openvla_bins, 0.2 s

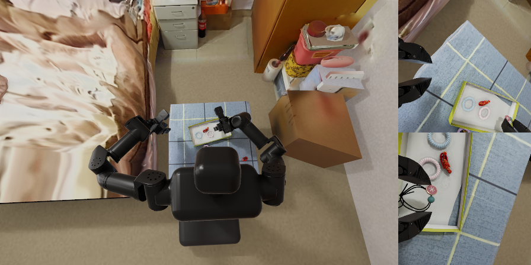R 147 -38 1453, -10 5 99, 92 -38 12, 49. L -215 -31 1368, 35 2 94, 63 74 -25, 27. Camera 1440, -1 -32 -95

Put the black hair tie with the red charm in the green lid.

123 121 144 130 128 129 101 128 128 128 128 128 128 75
